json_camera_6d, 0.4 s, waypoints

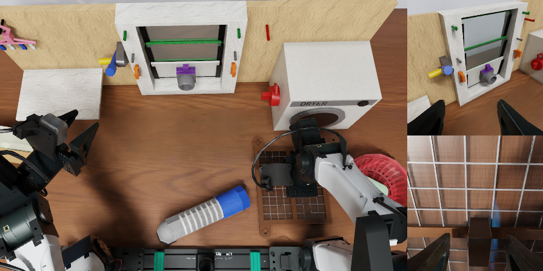R 232 123 898, 0 32 95, -3 -95 32, 47. L -230 -26 658, 50 -73 47, 86 48 -16, 47. Camera 914, 0 -33 -94
{"right": {"position": [0.232, 0.123, 0.898], "rotation": [-1.000, 0.024, -0.007, -0.025, -0.946, 0.324], "gripper": 0.047}, "left": {"position": [-0.230, -0.026, 0.658], "rotation": [0.109, -0.483, -0.869, 0.861, 0.483, -0.161], "gripper": 0.047}}

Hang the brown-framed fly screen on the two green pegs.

{"right": {"position": [0.231, 0.124, 0.900], "rotation": [-1.000, 0.022, -0.003, -0.022, -0.943, 0.332], "gripper": 0.048}, "left": {"position": [-0.230, -0.026, 0.658], "rotation": [0.108, -0.488, -0.866, 0.858, 0.486, -0.167], "gripper": 0.048}}
